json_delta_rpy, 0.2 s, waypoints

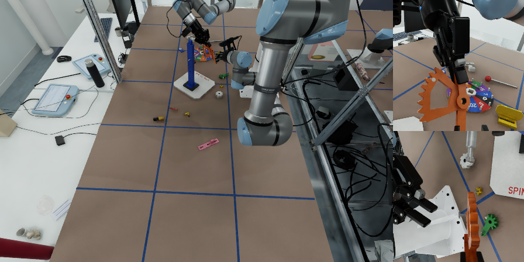R 351 -121 231, -65 33 -69, 58 -38 -73, 16. L 280 -27 230, 36 -81 -46, -86 -48 18, 28. Camera 383 1114 1006, 2 -57 -82, -100 -4 0

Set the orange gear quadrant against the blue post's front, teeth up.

{"right": {"position": {"x": 27.0, "y": 6.0, "z": -38.4}, "rotation": {"roll": 21.9, "pitch": -13.0, "yaw": 15.7}, "grip": 0.00}, "left": {"position": {"x": 0.0, "y": 0.1, "z": 0.0}, "rotation": {"roll": 0.0, "pitch": -0.1, "yaw": 0.0}}}
